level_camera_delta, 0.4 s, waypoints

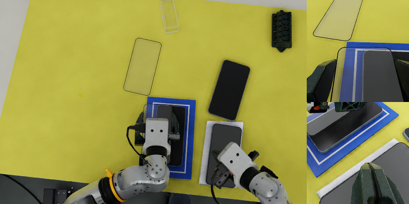R 147 923 61, -56 65 52, 68 1 73, 0. L 10 946 155, 3 49 87, 100 0 -4, 70. Camera 976, 0 98 20, 100 0 0

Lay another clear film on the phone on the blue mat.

R500500500500500500500 L521503498502504500490
